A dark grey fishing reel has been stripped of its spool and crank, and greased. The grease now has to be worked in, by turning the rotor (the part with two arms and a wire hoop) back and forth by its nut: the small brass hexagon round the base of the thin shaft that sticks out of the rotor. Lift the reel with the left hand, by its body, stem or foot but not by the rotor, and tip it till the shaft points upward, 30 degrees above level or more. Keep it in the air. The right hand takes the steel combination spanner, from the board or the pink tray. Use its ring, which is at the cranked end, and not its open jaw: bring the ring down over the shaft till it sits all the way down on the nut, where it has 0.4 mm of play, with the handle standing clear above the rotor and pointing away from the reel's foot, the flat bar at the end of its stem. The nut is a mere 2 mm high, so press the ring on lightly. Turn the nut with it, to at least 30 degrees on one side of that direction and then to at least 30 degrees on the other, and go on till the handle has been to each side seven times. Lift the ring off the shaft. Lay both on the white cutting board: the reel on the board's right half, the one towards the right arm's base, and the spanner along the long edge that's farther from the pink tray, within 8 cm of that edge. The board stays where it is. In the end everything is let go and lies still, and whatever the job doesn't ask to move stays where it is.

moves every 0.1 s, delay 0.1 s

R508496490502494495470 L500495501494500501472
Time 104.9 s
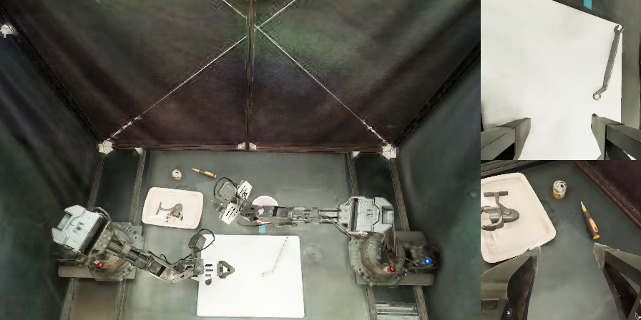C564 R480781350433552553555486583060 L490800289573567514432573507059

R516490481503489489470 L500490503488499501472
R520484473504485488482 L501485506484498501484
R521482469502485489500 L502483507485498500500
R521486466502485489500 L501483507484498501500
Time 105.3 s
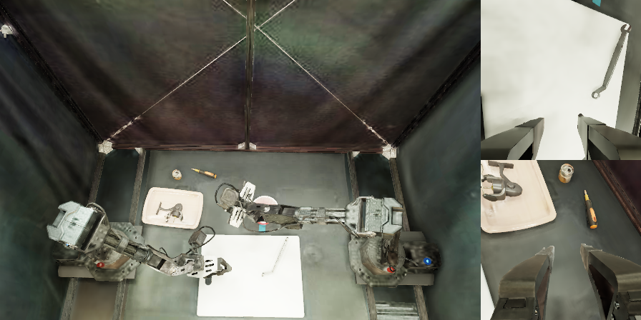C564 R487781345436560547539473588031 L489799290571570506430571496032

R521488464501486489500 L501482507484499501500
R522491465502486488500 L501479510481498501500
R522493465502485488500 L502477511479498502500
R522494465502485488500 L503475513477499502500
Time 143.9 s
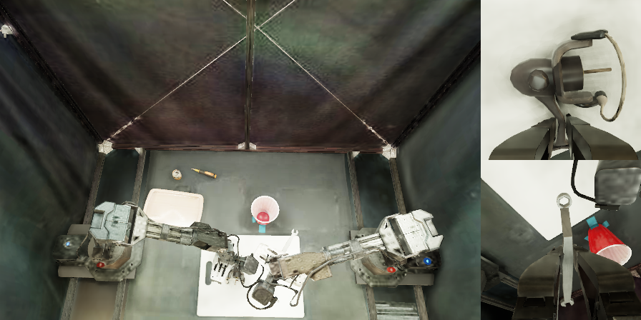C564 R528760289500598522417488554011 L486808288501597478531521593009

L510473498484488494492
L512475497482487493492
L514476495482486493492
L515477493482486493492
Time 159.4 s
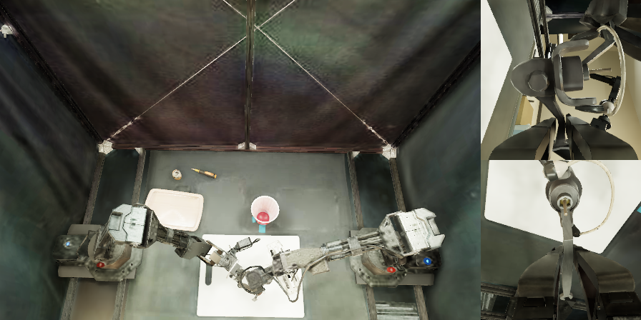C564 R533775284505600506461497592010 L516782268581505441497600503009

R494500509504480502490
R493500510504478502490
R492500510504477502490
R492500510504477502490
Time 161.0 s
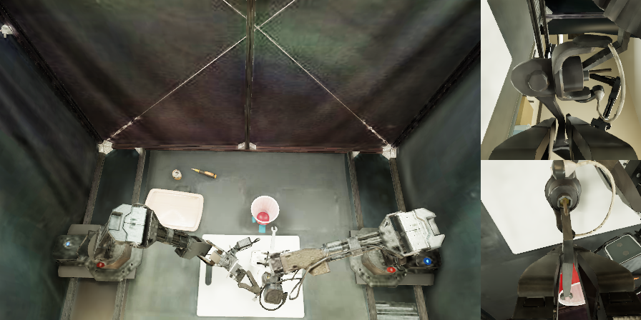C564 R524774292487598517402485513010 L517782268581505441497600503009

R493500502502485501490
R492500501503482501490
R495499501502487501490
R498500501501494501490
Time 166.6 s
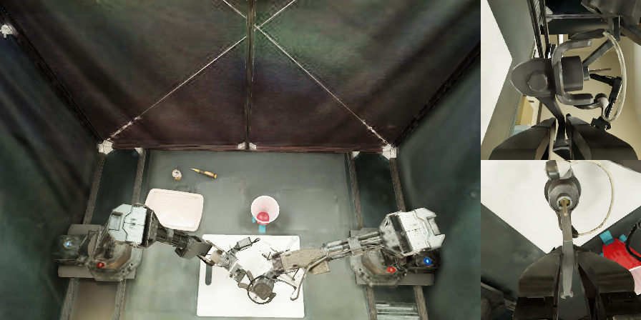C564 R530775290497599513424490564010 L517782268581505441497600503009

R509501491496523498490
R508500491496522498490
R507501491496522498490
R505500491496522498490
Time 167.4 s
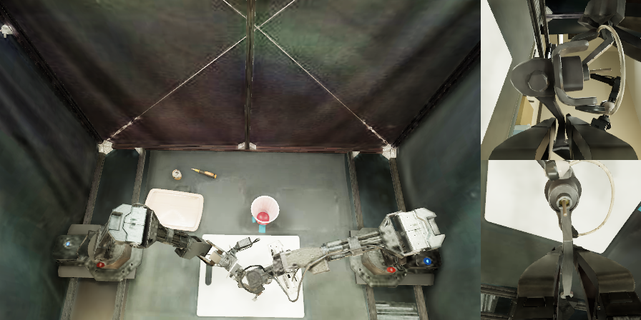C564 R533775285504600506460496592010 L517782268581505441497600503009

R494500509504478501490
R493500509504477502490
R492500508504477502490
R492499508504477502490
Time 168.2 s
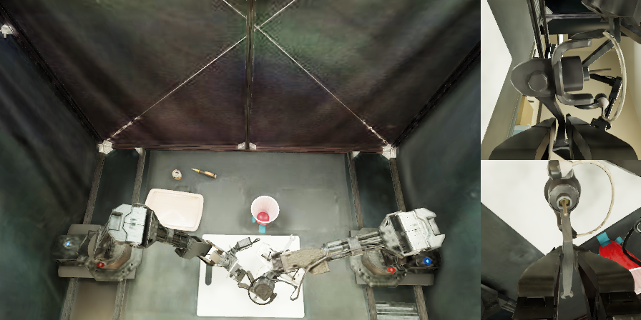C564 R529775290495599514417488555010 L517782268581505441497600503009

R490499505504478502490
R490498505504478502490
R491498504504478501490
R494500503503486501490
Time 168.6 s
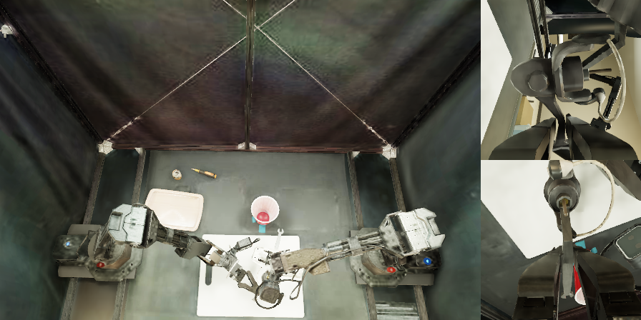C564 R526775292489598516405485528010 L517782268581505441497600503009

R494499502502487501490
R493499501503484501490
R494499501502486501490
R494499501502485501490
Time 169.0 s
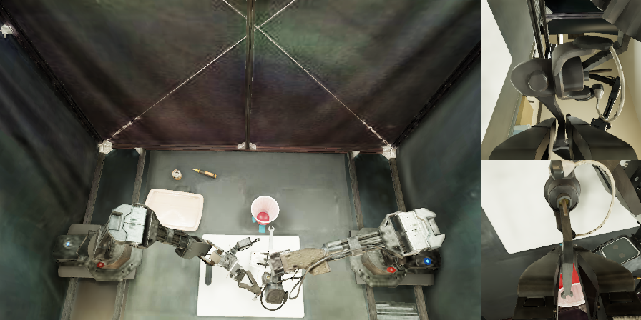C564 R523774293485598516402484509010 L517782268581505441497600503009

R493499500503482501490
R496500501502488500490
R499500501501495500490
hold
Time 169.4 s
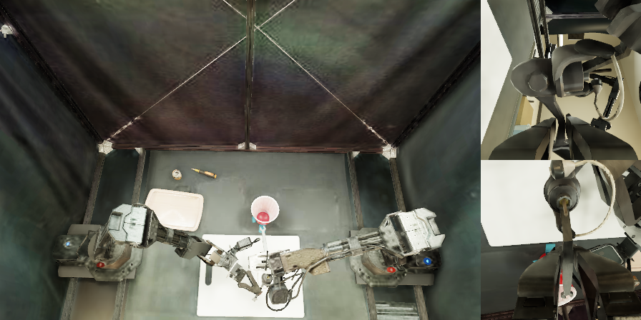C564 R521774293482597516402483492010 L517782268581505441497600503009

hold
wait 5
R506501501499508499490
R510501501497517498490
R513503500496522497490
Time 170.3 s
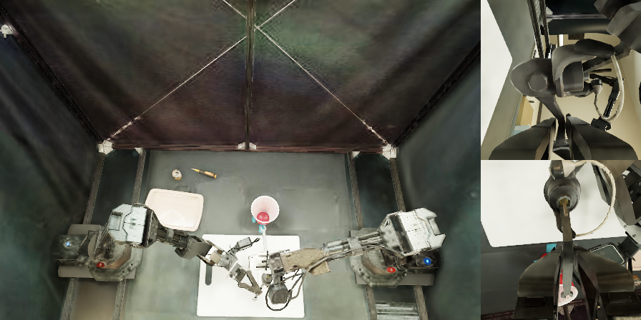C564 R522774293482597516402483497010 L517782268581505441497600503009

R513502499496523498490
R513502498496523497490
R512502497496524497490
R512501496496524497490
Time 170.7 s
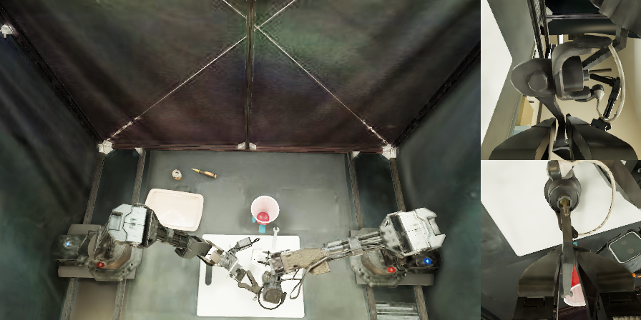C564 R525775292489598516404485525010 L517782269581505441497600503009

R512502495495523497490
R511502494495523497490
R511501493496523497490
R510501493496523498490
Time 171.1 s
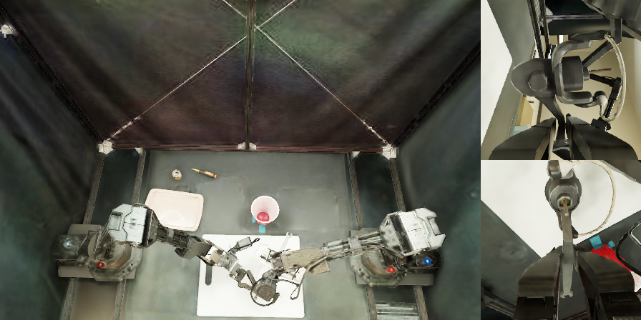C564 R529775291495599514416488553010 L517782269581505441497600503009

R510501492496522498490
R509501491496523497490
R509500491496523497490
R508500490496523498490
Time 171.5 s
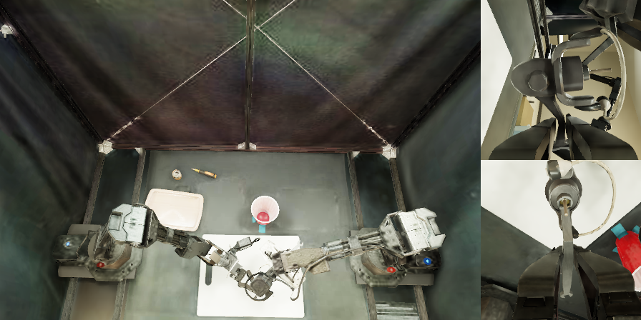C564 R532775289500599511435492575010 L517782269581505441497600503009

R507500489496522498490
R505500489496522498490
R504499490496522498490
R500499497499506500490
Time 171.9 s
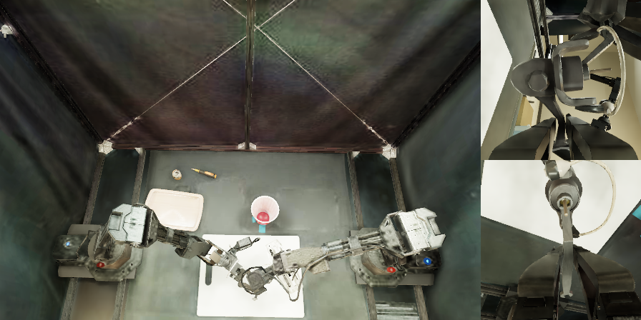C564 R534776285504600507459496591010 L517782269581505441497600503009

R497500504502489501490
R494499508503480501490
R494499509504478501490
R493499508504478501490
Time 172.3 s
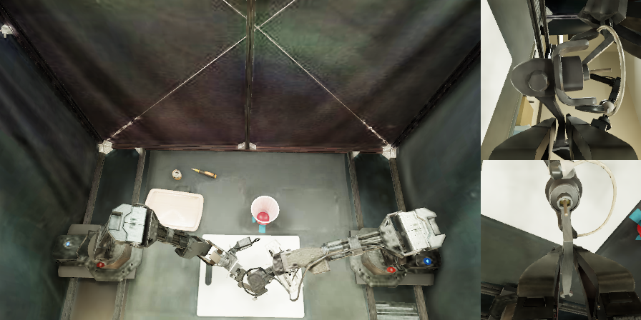C564 R533776287503600509448494586010 L517782269581505441497600503009

R492499508504478501490
R492499508504478501490
R491499507504477502490
R490498506504477502490
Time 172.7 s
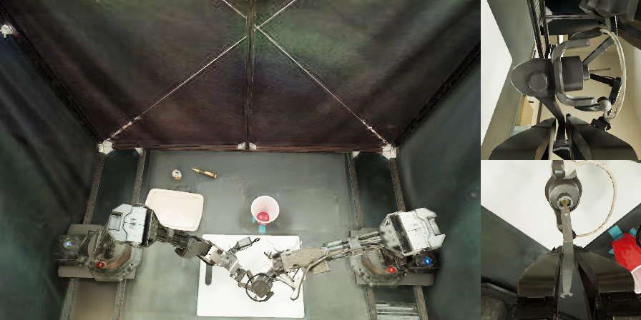C564 R531775290498599513426490567010 L517782269581505441497600503009

R490498506504478502490
R490499505504478501490
R490498505504478502490
R489498504504478502490
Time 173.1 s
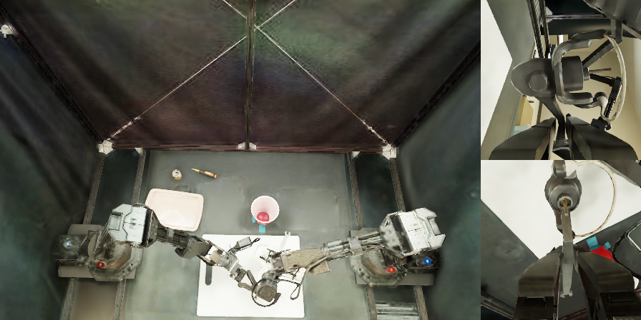C564 R528775292492598516410486542010 L517782269581505441497600503009

R489498503504478502490
R489498502504478501490
R489498502503478502490
R490498500503478501490
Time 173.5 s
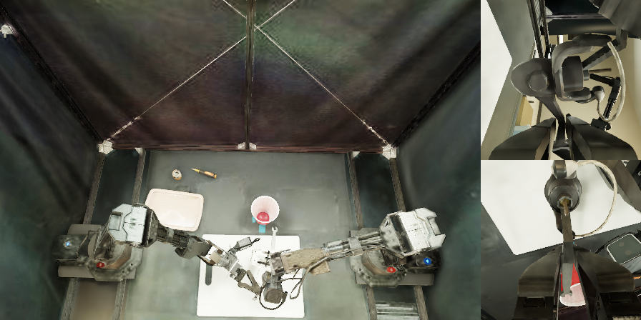C564 R524775293486598517402484514010 L517782269581505441497600503009

R491499500503479501490
R499499501501496499490
R507501500498512498490
R511501500497521498490
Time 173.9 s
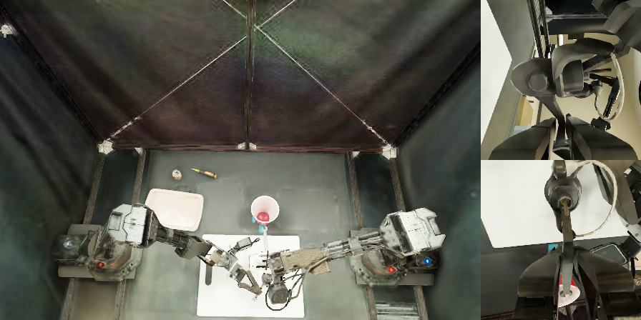C564 R522774293483597516401483498010 L517782268581505441497600503009

R511501499496523498490
R512501498496523498490
R512501497496523497490
R511501496496523498490
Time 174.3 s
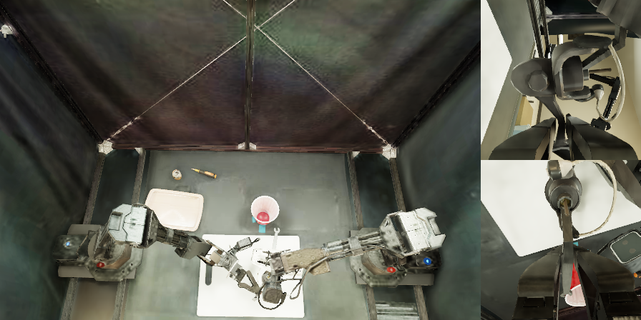C564 R526775292489598516405485526010 L517782268581505441497600503009

R511501495496523497490
R511501495496523497490
R511501494496523497490
R510501493496523497490
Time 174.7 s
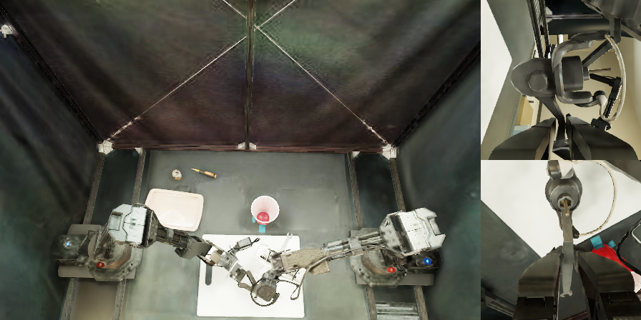C564 R529775291495599514416488553010 L517782268581505441497600503009

R509500493496523498490
R509501492496522497490
R508500492496523498490
R508500491496523498490
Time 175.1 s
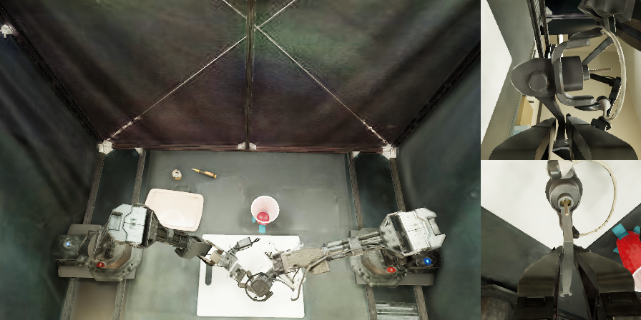C564 R532776288500599511435492575010 L517782268581505441497600503009

R506500491496523498490
R505499491496523498490
R504499491496523498490
R500500499499506500490
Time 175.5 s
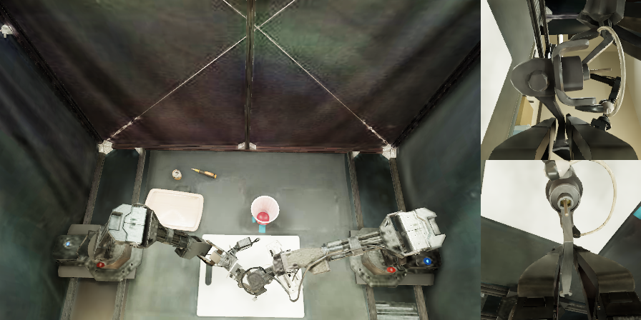C564 R534776285504600506459496591010 L517782268581505441497600503009

R497499506502489501490
R494499510504480501490
R493499510504478501490
R493499509504478501490
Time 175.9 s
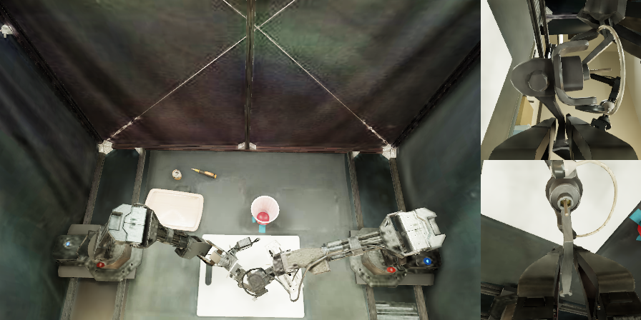C564 R533776286503600509448494585010 L517782268581505441497600503009

R492499509504478501490
R492499508504478501490
R491499508504478501490
R491499507504478502490
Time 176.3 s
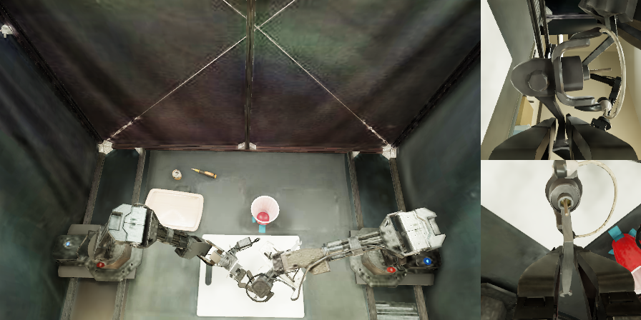C564 R531775289498599513426490567010 L517782268581505441497600503009

R490499507504478501490
R490498506504478502490
R490498505504478502490
R489497504504478502490
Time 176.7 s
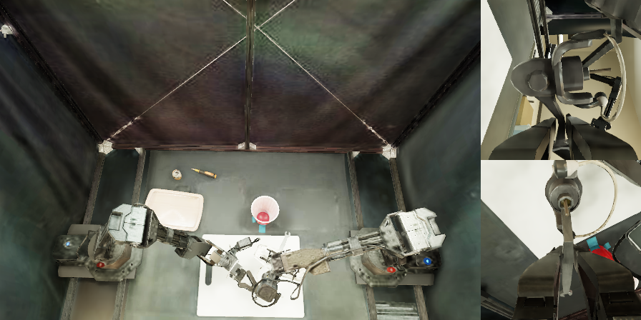C564 R528775292492598516410486542010 L517782268581505441497600503009

R490498503504479501490
R493498502502487501490
R493498501502488501490
R492498501502485501490
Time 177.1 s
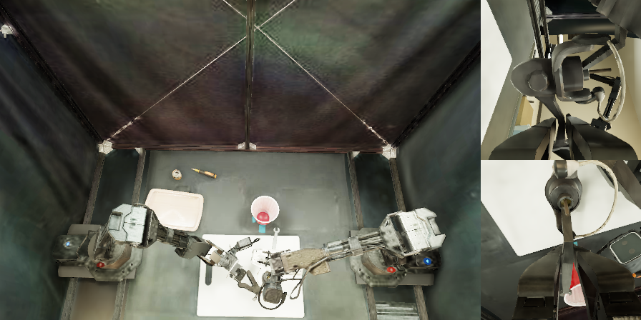C564 R525775293487598517403484520010 L517782268581505441497600503009

R492498501502486501490
R493498500502485501490
R492498500503482501490
R494498500502487500490
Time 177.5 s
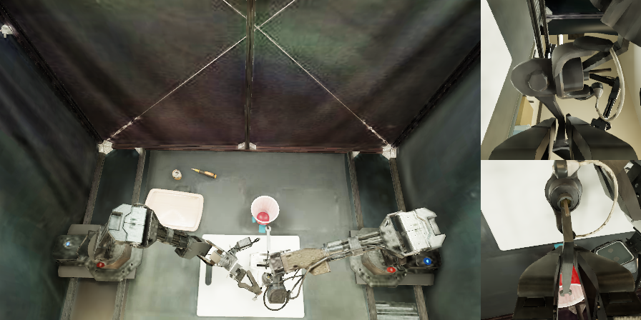C564 R522774293483597516401483499010 L517782268581505441497600503009

R498499500500495500490
hold
hold
hold
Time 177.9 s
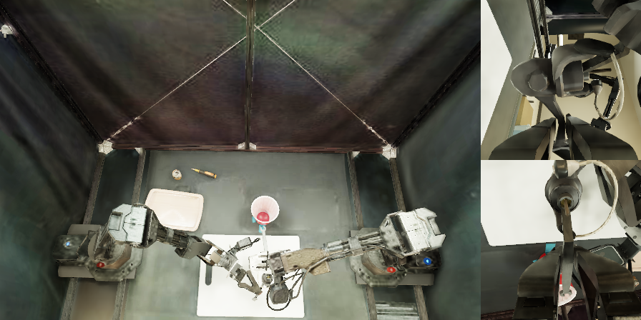C564 R521774293482597516402483491010 L517782268581505441497600503009

R504500500498508499490
R509501500497517498490
R512502499496522498490
R512502498496523498490
R511502498496523498490
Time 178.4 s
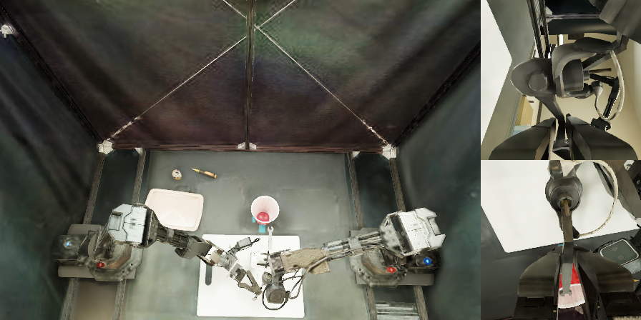C564 R524775293486598516402484511010 L517782268581505441497600503009

R512502497496523497490
R511501496496523497490
R511502495496523497490
R510501494496523498490
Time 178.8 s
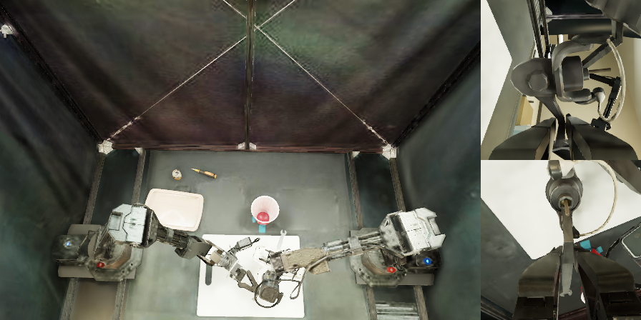C564 R527775292492599515409487540010 L517782268581505441497600503009

R509501493496523498490
R509501492496523498490
R509501492496523498490
R508501491496522498490
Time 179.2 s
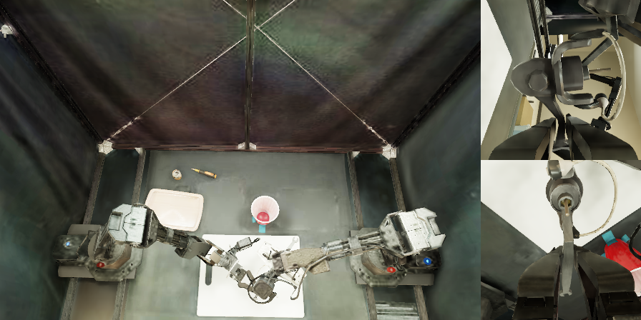C564 R531776290498599512424490565010 L517782268581505441497600503009

R507500491496522498490
R507500490496522498490
R506500490496523498490
R504500490496523498490
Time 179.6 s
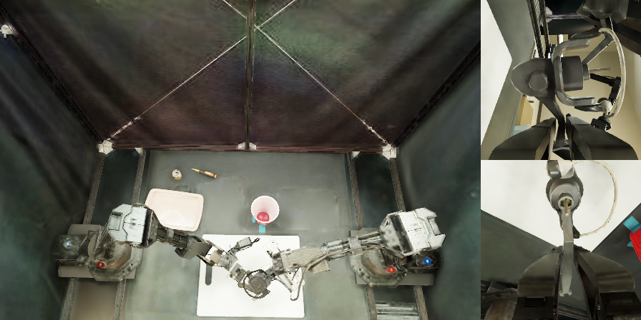C564 R533776287503600508446495584010 L517782268581505441497600503009

R504500490496523498490
R500500498499506500490
R496500505502489501490
R494500509504480501490
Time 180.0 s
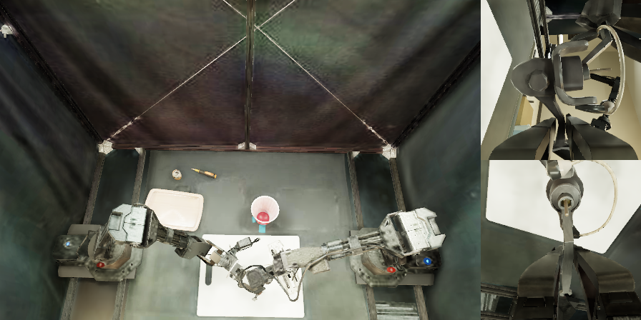C564 R534776285505600505460497592010 L517782268581505441497600503009

R493500510504478502490
R492499509505477502490
R491499509505478502490
R491499508504478502490
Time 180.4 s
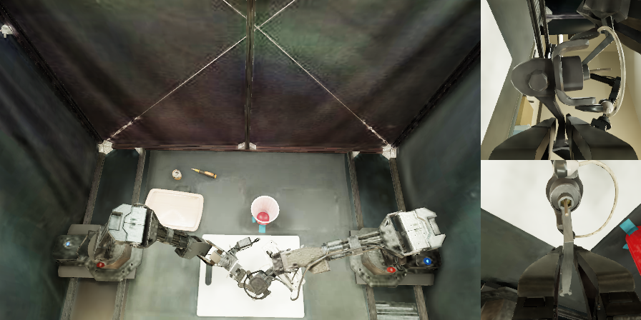C564 R532776288501599510436493577010 L517782268581505441497600503009

R490499508504478502490
R490499507504478502490
R490499506504478502490
R489498505504478502490
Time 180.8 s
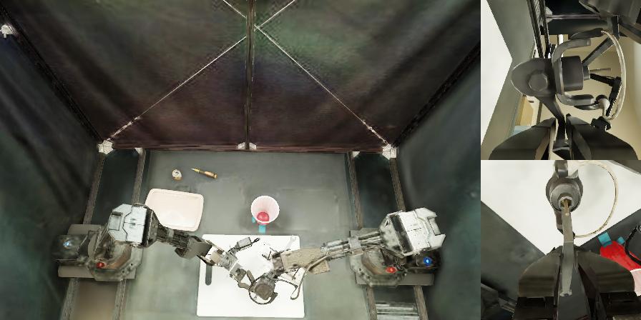C564 R529775291496599514417489555010 L517782268581505441497600503009

R489499505504478502490
R489499504504478502490
R489499504504478502490
R488498503504478502490
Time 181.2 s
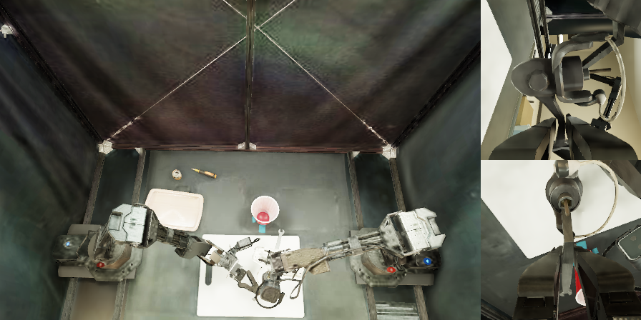C564 R526775292490598516405486528010 L517782268581505441497600503009

R488498502504478502490
R489498501504479502490
R490498500504479501490
R498500499501495500490
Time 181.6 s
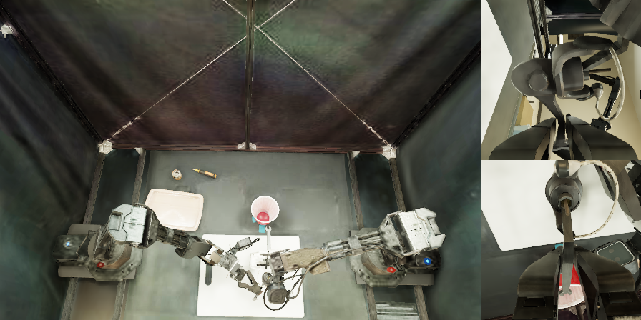C564 R522775293484597516401483499010 L517782268581505441497600503009

R506502500498511498490
R510502499497521498490
R511502498496523498490
R511502497496523498490
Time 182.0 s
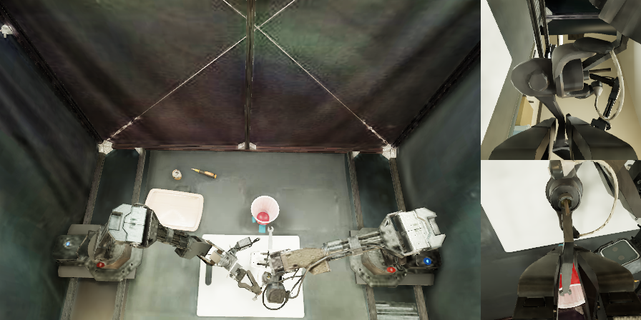C564 R524775293486598516402484511010 L517782269581505441497600503009

R511502496496523498490
R511502495496523498490
R510501494496523498490
R510501494496523498490
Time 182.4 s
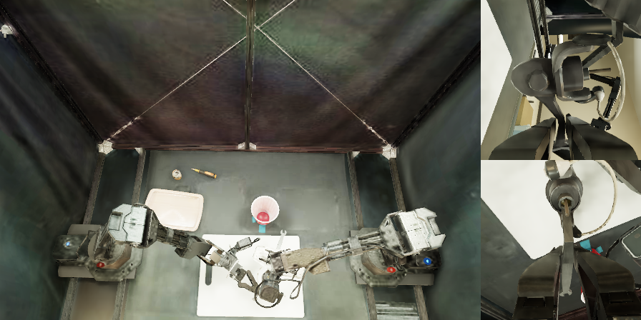C564 R527775292492599515409487540010 L517782268581505441497600503009

R510502493496523498490
R509501492496523498490
R508501492496523498490
R508501491496523498490
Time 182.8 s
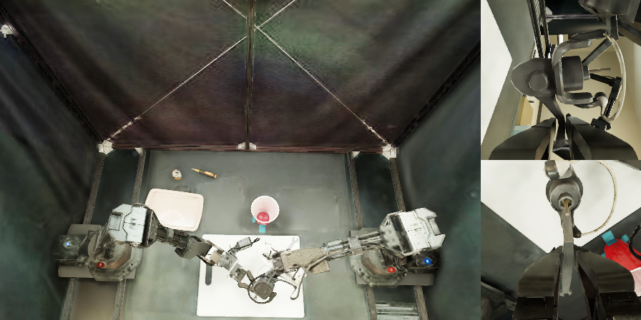C564 R531776290498599512424490565010 L517782268581505441497600503009

R507500491496522498490
R504500493497514498490
R504500494497513498490
R504500492497516498490
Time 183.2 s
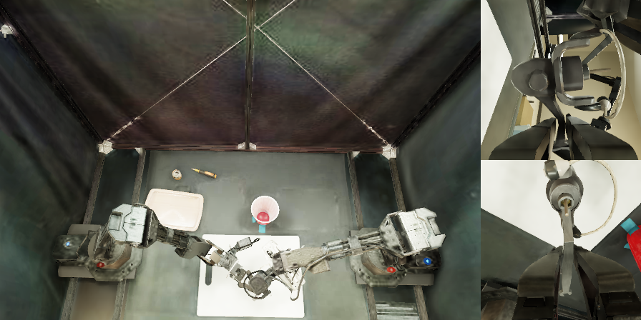C564 R533776287502600509441494581010 L517782268581505441497600503009

R503500493498514499490
R503500493498516499490
R502500492497519499490
R501500493498514500490
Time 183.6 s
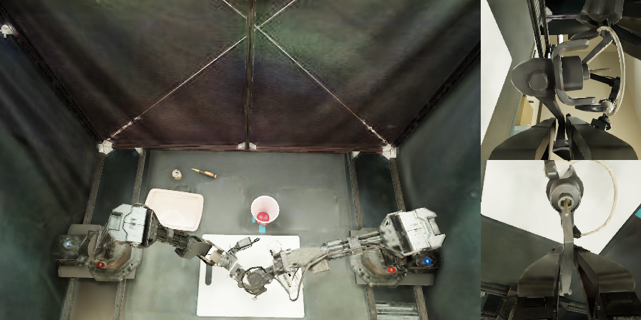C564 R534776285505600505458497591010 L517782268581505441497600503009

R500500497499506500490
hold
hold
hold
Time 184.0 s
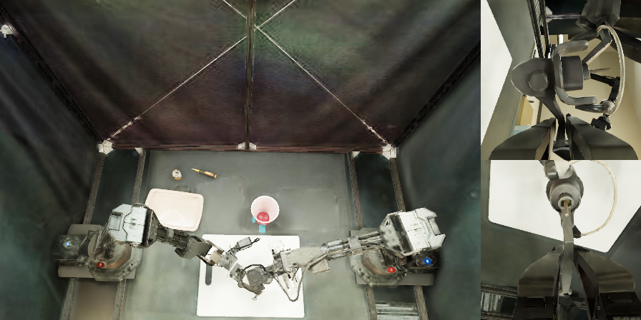C564 R534776284506600504466498594010 L517782268581505441497600503009

hold
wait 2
R500496499500500501490
R501491500500500503490
R503484500499500505490
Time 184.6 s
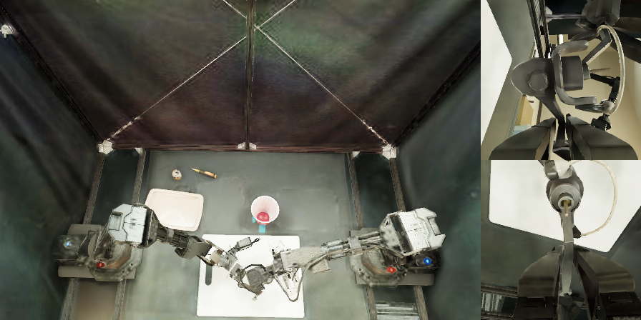C564 R534776284506600504466498594010 L517782268581505441497600503009

R504478500499500507490
R504476502499500507490
R504477502499500507490
R511487489500502503490 L501499505504501503492
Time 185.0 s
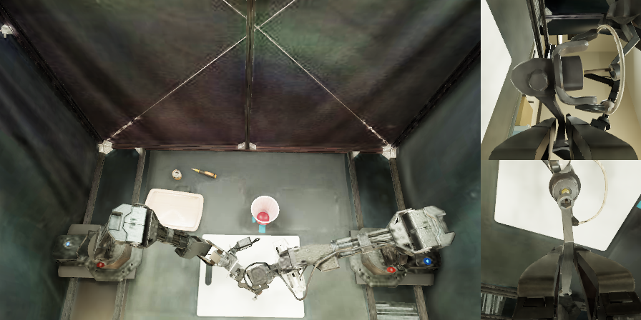C564 R535769284498600502467497594010 L517782269581504441497600503009

R517496476500504500490 L502496509508501507492
R522503466501504497490 L503491512510501509492
R516502477501502498490 L503490508507501505492
R511507478501503497490 L504493509508501505492
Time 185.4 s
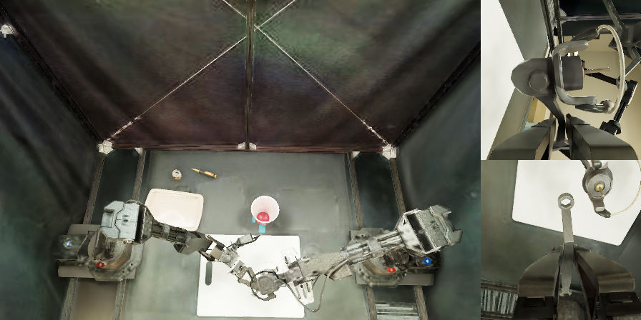C564 R540767275497600502471498596010 L517782272579517441487599511009

R507512475502505497490 L504496509509502507492
R506518468502505496490 L506495513511502508492
R498524468502504496490 L506496515512502508492
R490527472502504496490 L506499515513502508492
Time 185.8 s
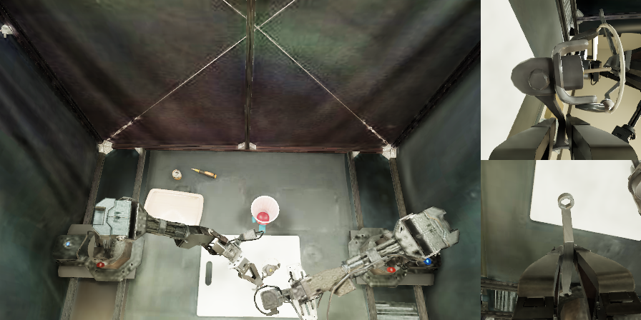C564 R543772265501600503477497597010 L518782275575531442477595520009

R484528474501505497490 L506500514513502508492
R478528480501505497490 L506501514513502508492
R474528485501505497490 L506501514513502507492
R471528490501506497490 L507501514513502507492
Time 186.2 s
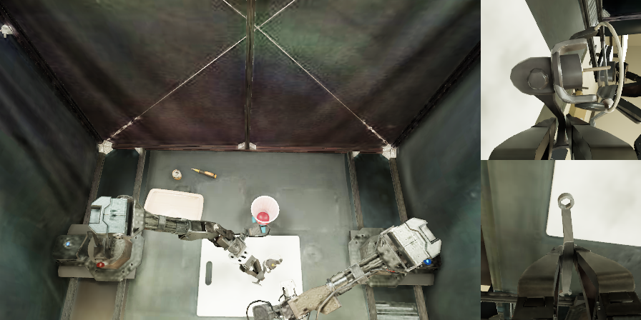C564 R538782256507600504482497598010 L519785280569548445465588533009

R479518495501504499490 L506498510509501504492
R477517501501504499490 L506500509509501504492
R471519506501505499490 L506503510510501506492
R466525509501507497490 L507507512512501508492
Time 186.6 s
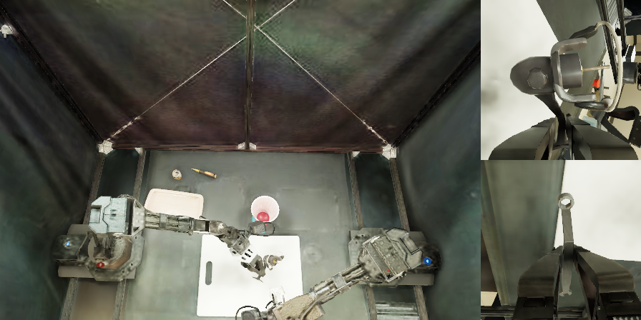C564 R531791253510599505486496599010 L519787283563559450458580542009

R475516509500506498490 L506506508509501505492
R475513512500505499490 L505510507510502505492
R471515516501505499490 L505512508510502507492
R466519521501506498490 L505514509512502509492
